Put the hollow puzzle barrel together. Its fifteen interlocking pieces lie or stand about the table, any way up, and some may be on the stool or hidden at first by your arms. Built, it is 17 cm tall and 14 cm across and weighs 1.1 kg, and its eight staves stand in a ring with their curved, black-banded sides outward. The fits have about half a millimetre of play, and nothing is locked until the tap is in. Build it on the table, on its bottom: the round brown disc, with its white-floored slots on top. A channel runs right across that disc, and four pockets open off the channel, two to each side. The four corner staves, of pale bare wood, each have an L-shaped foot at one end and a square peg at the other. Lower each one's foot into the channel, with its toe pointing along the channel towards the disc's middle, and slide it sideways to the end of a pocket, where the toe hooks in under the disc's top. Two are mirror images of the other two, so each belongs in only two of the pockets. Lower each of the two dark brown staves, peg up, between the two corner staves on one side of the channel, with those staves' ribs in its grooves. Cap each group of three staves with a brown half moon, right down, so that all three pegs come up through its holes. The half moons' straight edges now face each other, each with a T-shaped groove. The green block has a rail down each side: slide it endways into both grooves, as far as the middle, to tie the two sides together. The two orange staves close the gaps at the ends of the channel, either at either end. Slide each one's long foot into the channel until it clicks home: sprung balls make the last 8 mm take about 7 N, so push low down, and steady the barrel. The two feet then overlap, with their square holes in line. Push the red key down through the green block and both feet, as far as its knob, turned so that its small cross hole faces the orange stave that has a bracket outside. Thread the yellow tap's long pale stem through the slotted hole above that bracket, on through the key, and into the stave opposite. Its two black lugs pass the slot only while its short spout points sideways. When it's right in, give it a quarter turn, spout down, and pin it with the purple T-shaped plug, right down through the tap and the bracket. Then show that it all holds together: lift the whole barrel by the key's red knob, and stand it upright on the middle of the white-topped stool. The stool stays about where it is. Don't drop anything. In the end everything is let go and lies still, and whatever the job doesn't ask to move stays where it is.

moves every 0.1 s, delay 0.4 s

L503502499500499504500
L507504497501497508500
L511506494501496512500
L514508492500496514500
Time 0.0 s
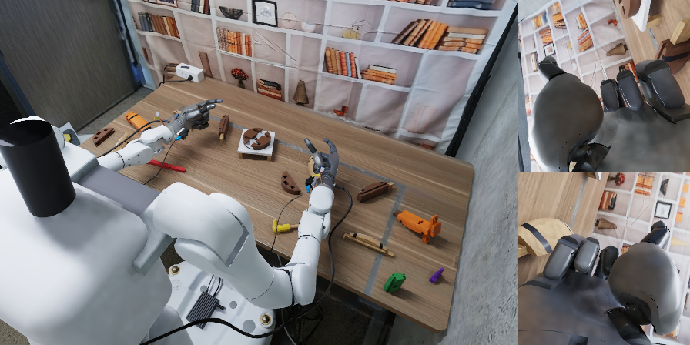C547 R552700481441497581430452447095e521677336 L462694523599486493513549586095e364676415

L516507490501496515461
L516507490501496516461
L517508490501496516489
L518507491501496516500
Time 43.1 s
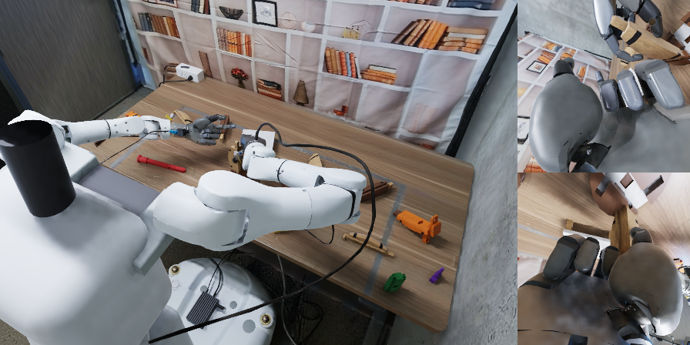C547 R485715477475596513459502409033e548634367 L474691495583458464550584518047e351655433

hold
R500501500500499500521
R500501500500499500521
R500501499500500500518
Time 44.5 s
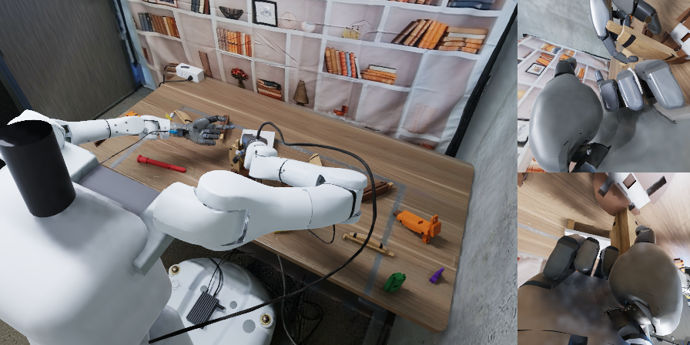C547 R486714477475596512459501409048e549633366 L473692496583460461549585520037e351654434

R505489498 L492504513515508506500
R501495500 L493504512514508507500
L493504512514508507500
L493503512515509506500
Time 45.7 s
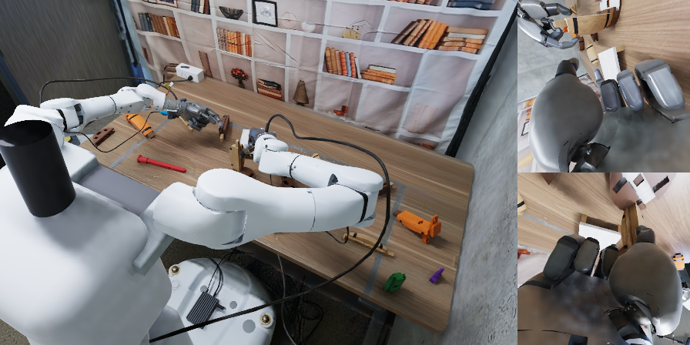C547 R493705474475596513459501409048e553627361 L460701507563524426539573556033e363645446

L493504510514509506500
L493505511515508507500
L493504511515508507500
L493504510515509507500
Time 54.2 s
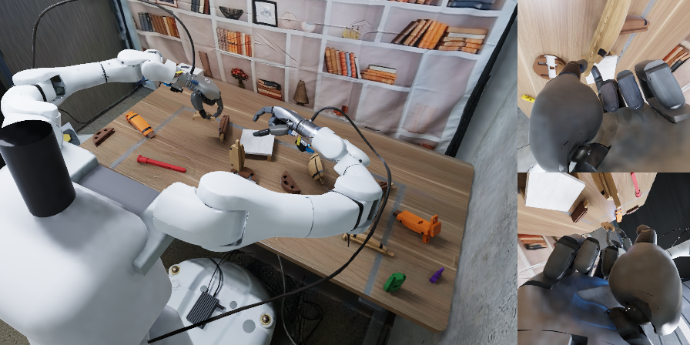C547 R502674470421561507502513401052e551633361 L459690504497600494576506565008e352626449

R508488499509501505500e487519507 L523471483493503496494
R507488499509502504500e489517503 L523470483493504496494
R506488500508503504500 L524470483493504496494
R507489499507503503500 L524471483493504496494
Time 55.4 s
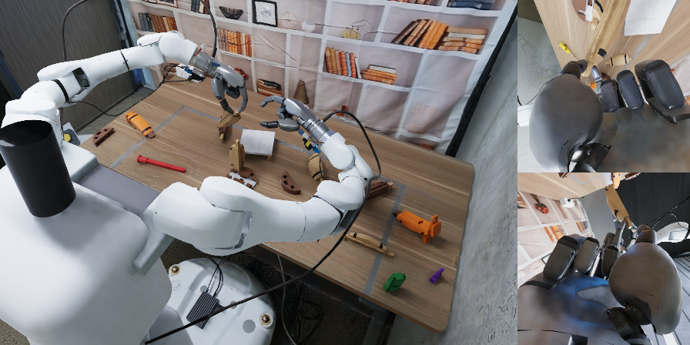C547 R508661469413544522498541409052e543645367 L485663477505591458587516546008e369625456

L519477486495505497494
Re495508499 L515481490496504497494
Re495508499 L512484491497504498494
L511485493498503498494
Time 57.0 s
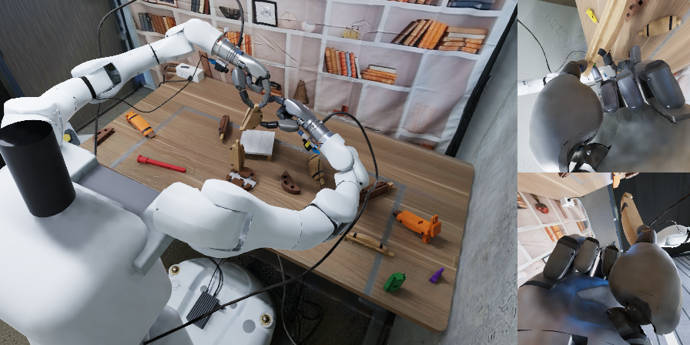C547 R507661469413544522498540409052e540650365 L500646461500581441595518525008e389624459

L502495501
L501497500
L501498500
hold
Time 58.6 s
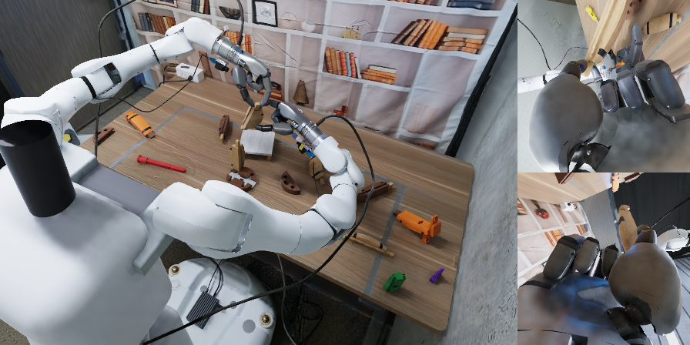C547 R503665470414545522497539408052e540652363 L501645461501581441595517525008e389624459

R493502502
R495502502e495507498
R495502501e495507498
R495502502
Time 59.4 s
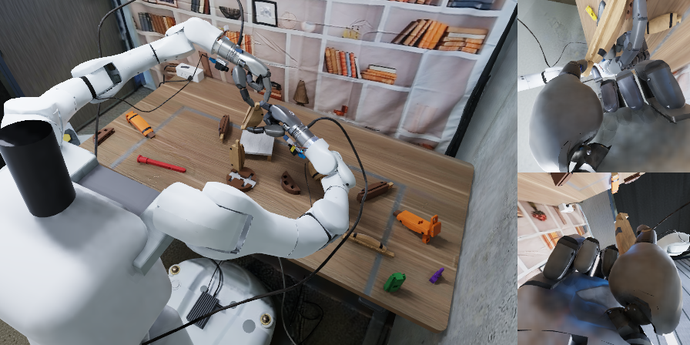C547 R497668471414545522497538408052e538655362 L501645461501581441595517525008e389624459

R501499500500500500474
R501499500500500500474
R501500500500500500474
hold
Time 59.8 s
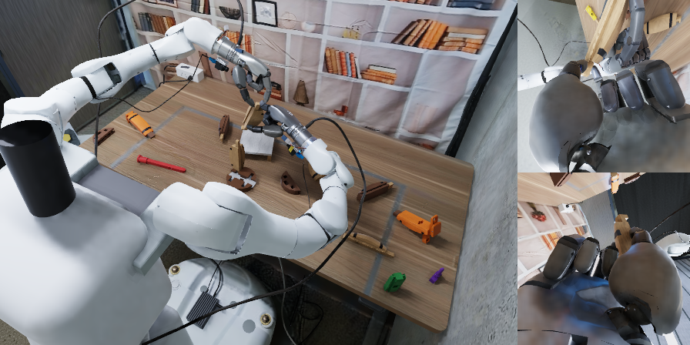C547 R496669471413545521497538408030e537655362 L501645461501581441595517525008e389624459

hold
hold
hold
L500500500500500501526
L500500500500500501526
L500500500500500500516
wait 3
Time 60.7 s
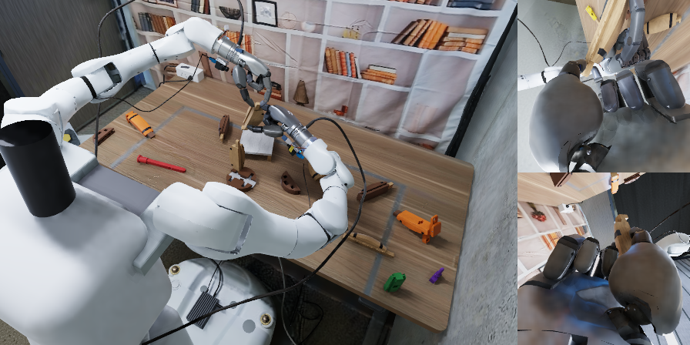C547 R496669471414545521497538408030e537655363 L501645461501581441595517525026e389624459

hold
R500508498497504500490
R500516497495507499490
R498527492492510498490
R497531491491512498490
R496535489490512498490 L497494505502501500500
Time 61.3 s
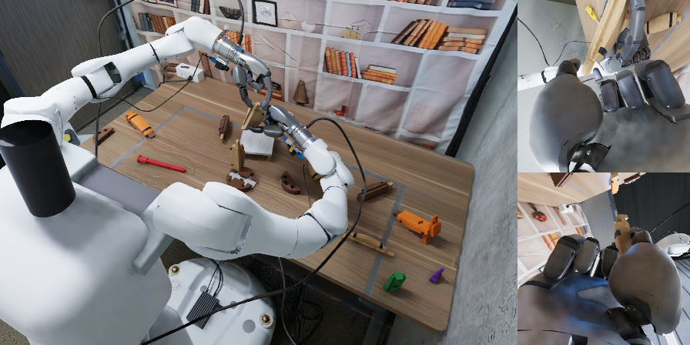C547 R496669472414546522496538407030e538656361 L501645461501581441595517525028e389624459

R495536488490513498490 L495487511503502500500
R496535489490513498490 L490499504508504500500
R495533489490512498490 L485516494512506500500
R495522492493508498490 L486518490509505501500
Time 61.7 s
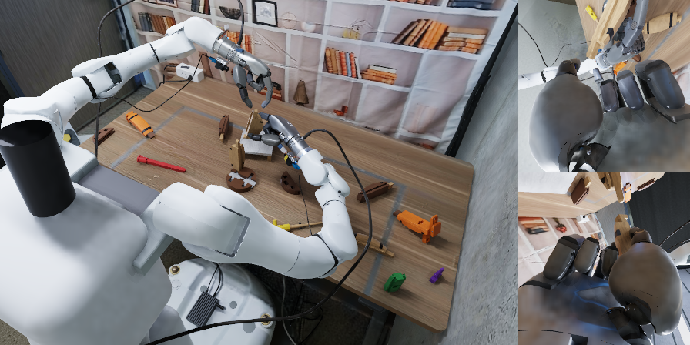C547 R497681470420552531480526405030e542657344 L500645462500581442595518524028e389623459

R495519493495506499490 L486523490508505501500
R498520495494508499490 L485528490510506501500
R499525494493509498490 L483531489510506501500
R497524493493509498490 L483532488509505501519
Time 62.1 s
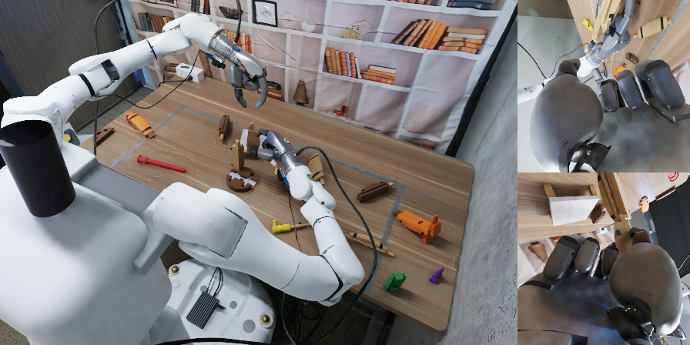C547 R496693468427558536466516407030e543658333 L496647462497587451597515521028e387622459

R497523493493509498490 L483532488509505501519
R496523493493509498490 L483533488509506501509
R496522494494508499490 L484533488509506501500
R496521494495506499490 L485533489509505501500
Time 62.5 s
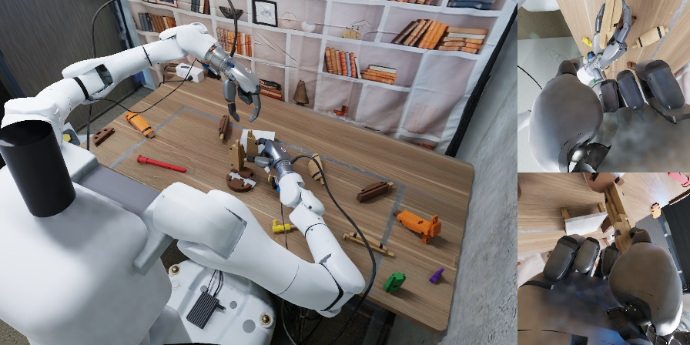C547 R496701466433563539455509411030e542658328 L491657459493593464598514516033e382625458

R496520495496506499490 L485533488509505501500
R497518497497504499490e491510497 L484533488508506501500
R496516498 L484533487508506501500
R500516499 L485534488508505501500
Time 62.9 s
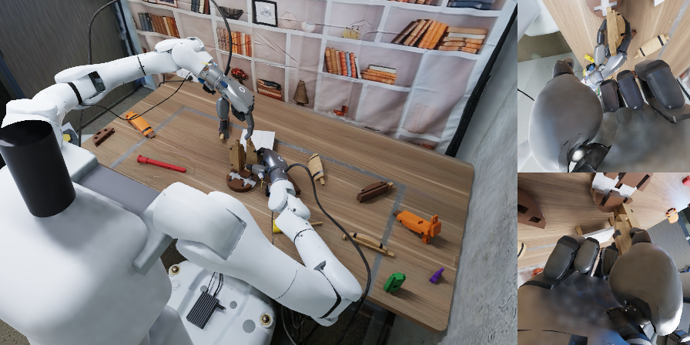C547 R496711464441569541444501417030e540660325 L484672455489597480599513510047e375629456

R502510499 L485533488508505501500
R500504499 L485534488508505501500
L485534487508505501500
L485534487507505501500
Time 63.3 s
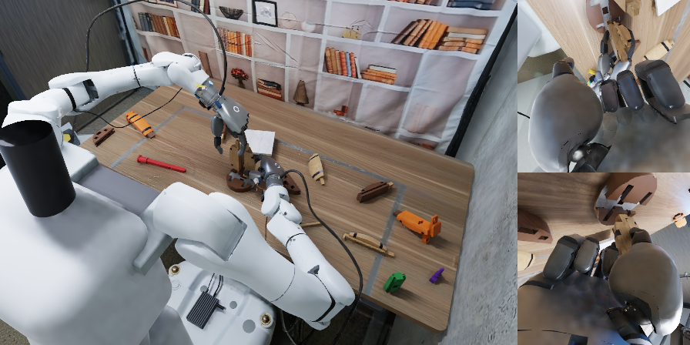C547 R495717463443571542441500419030e537663324 L479685451487599495599513505047e370633454

L486534487507505501500
L486534488507504501500
L487534487506504501500
L488532489505504501500
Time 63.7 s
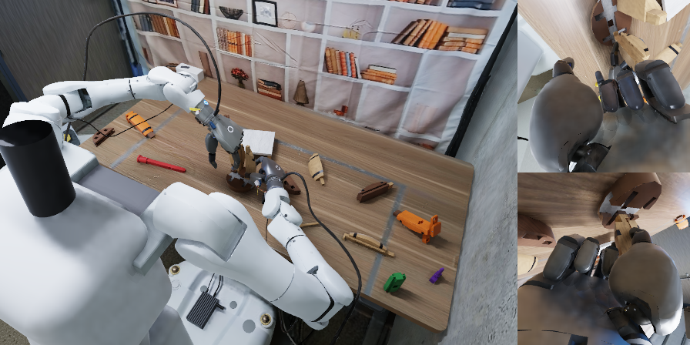C547 R495719463443571541441500419030e537664324 L473699448486599508599514500047e365637451

L490528490504503500500
L492522492503502500500
L493517493502501501500
L495514495502501501500
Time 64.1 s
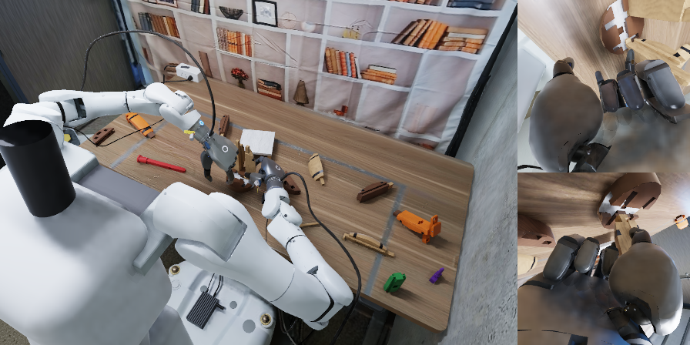C547 R495719463443571541441500419030e537664324 L469712445486597520599515495047e361641448

L496511497502501500500
L497509497
L497508498501501500500
L497508498
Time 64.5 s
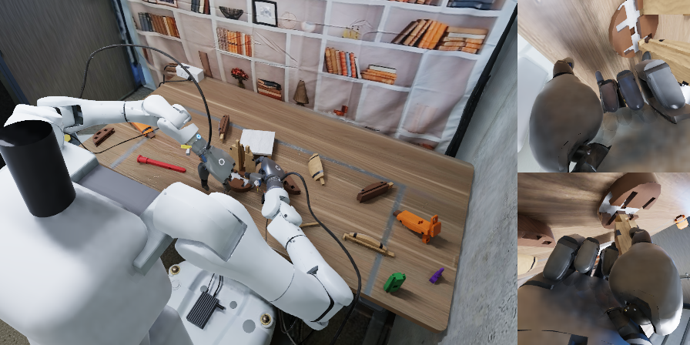C547 R495719463443571541441500419030e537664324 L466719443486596525598516493047e359644445

L497508498502501500500
L497508498
L498505498
L499502500
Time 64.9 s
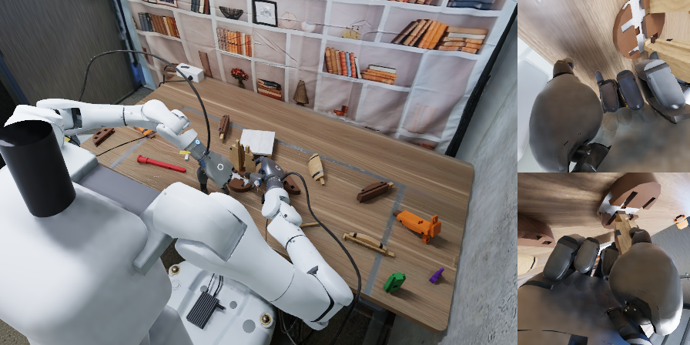C547 R495719463443571541441500419030e537664324 L465722442487596526598516492047e359645444

hold
hold
hold
R499503500
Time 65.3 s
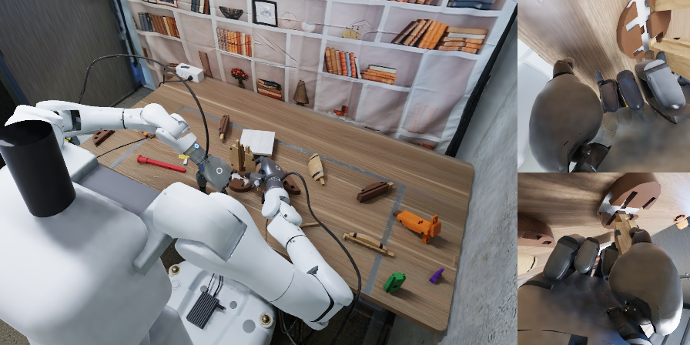C547 R495719463443571541441500419030e537664324 L464724441487595528598516492047e358646444

R499506501
R499511500
R499513499
R500512500
R500508500
R501505501
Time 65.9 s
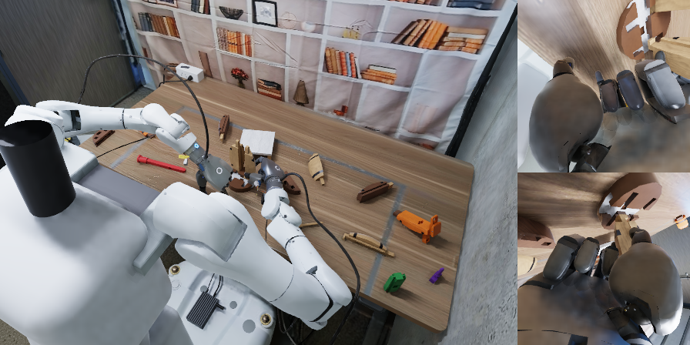C547 R495720463443571542441500419030e536665325 L464724442487595528598516492047e358646444

R501503502
R501502503
R501501503
R502500503
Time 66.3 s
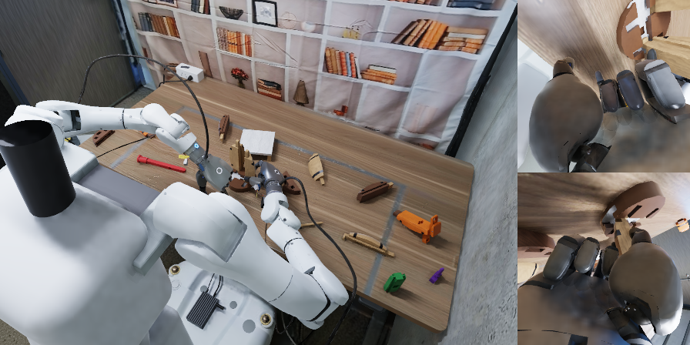C547 R495724463443571541441500419030e535666326 L464724442487595528598516492047e358646444

R502500503
R502500504
R502500505
R501500503
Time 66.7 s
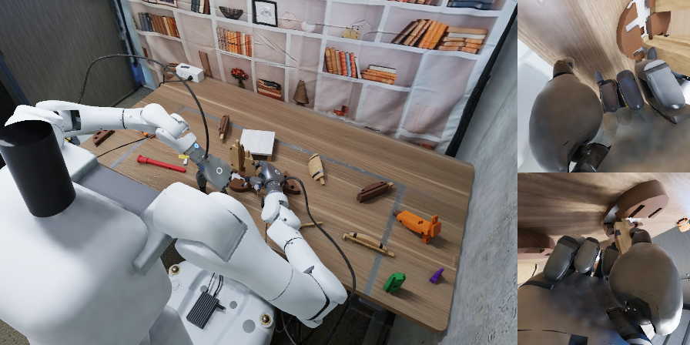C547 R495725464443571542441500419030e535666326 L464724442487595528598516492047e358646444

hold
hold
hold
R501501501
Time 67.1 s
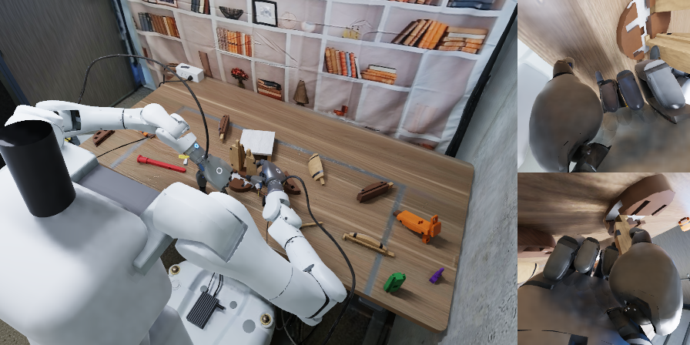C547 R496724466443571542441500419030e535666327 L464724442487595528598516492047e358646444

R502501503
R503501505
R504501506
R504501507
R504501507
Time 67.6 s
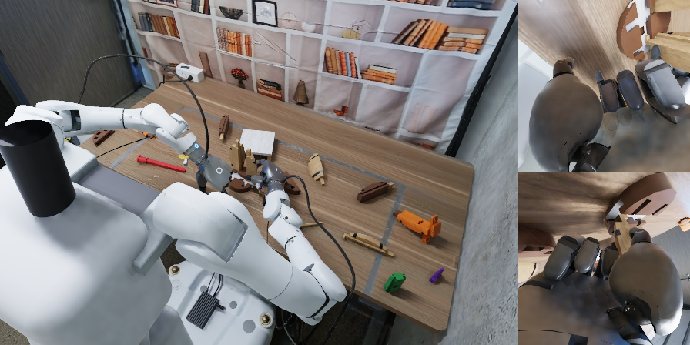C547 R497725466443571542441500419029e535666328 L464724442487595528598516492047e358646444

R503501504
R503501504
R503501505
R503501504
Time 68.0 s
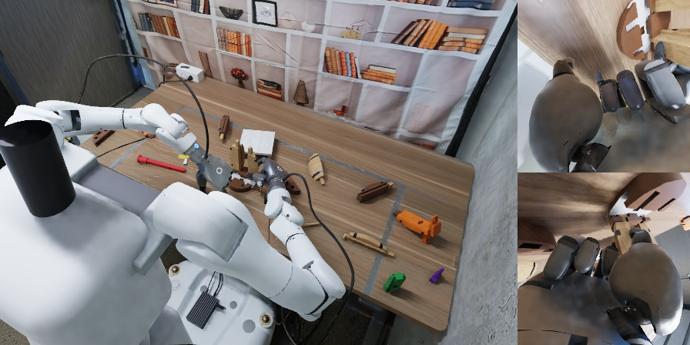C547 R498724469443571542441500419029e534667330 L464724442487595528598516492047e358646444

R502501502
hold
hold
hold
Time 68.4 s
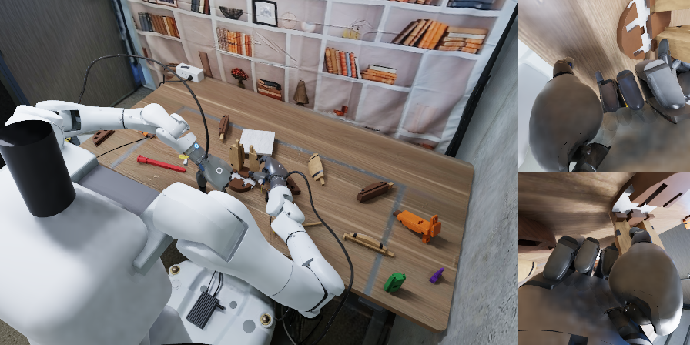C547 R499725470443571542441500419029e534667331 L464724442487595528598516492047e358646444

hold
R501501500499501500521
R501501500499501500521
R500501499499500500515
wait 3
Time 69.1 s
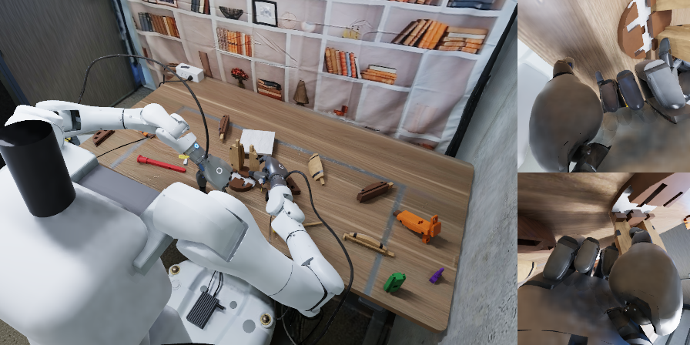C547 R499725471443571542440499420042e534667332 L464724442487595528598516492047e358646444

hold
R510495493
R520490486
R527487481500501499500
R526487479499500498500
R521488481
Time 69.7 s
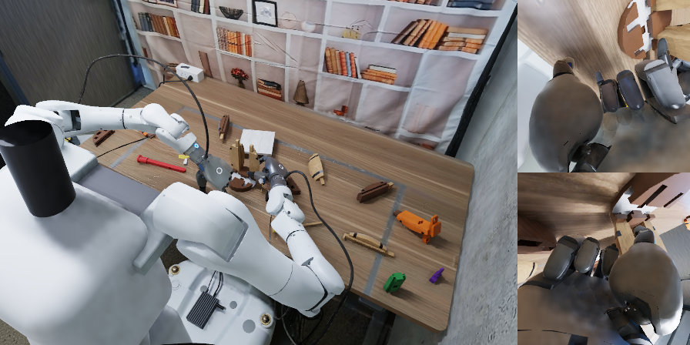C547 R500724470443571541441499419044e536665330 L464724442487595528598516492047e358646444

R522489480498499495510
R524490478497499493510
R526489477497499493500
R527491477496499493500
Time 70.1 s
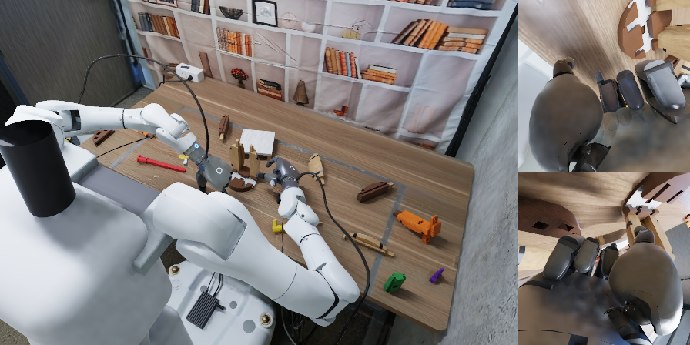C547 R511719463444572541440499420044e541658324 L464724442487595528598516492047e358646444

R527494476496499493500
R526494477496498492500
R526496476496498492500
R527496476496499493500e503477485
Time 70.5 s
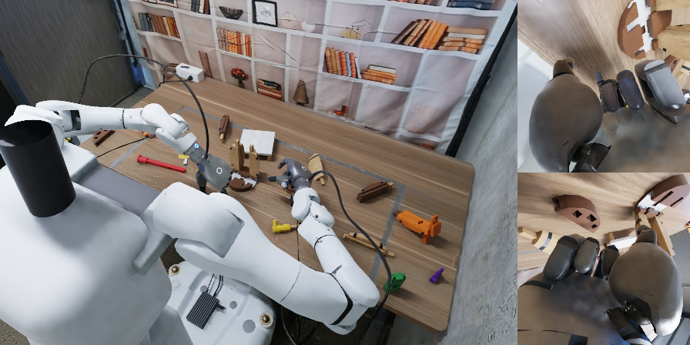C547 R521714454451579537442502419053e546648317 L464724442487595528598516492047e358646444

R527498476496499493500e501479486
R527500475496499493500
R528502474496499492500
R529502475496499492500
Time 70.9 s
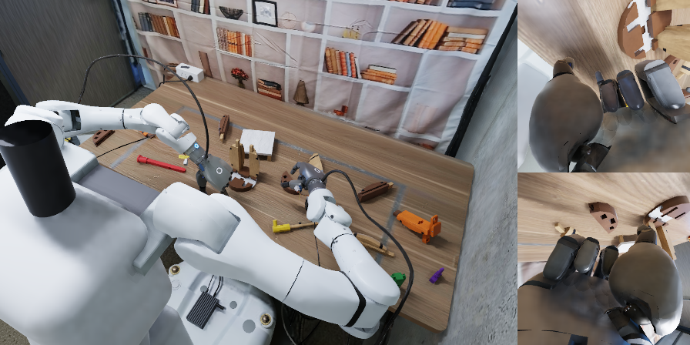C547 R531712446458585532444503418053e550637313 L464724442487595528598516492047e358646444

R528502475496499492500
R529503474496499493500
R529504473496499493500
R529504473495499492500e491502482
